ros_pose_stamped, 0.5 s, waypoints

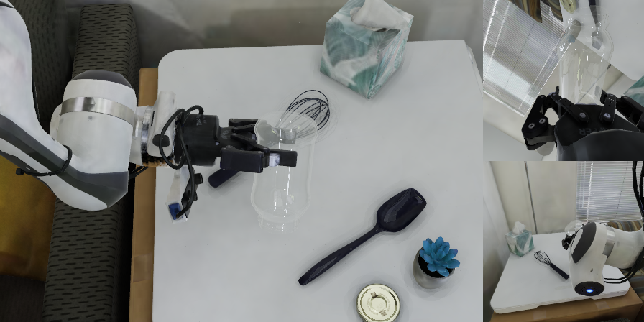R 681 83 192, 75 -66 -1, 55 63 -55, 84. Camera 272 -341 1002, 34 46 -82, 81 -59 0
pose: {position: {x: 0.6808, y: 0.0828, z: 0.1924}, orientation: {x: 0.051, y: 0.710, z: -0.427, w: 0.557}}
gripper: {position: 0.0845}

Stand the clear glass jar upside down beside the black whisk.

pose: {position: {x: 0.7338, y: 0.0852, z: 0.1572}, orientation: {x: 0.208, y: 0.675, z: -0.247, w: 0.663}}
gripper: {position: 0.0443}
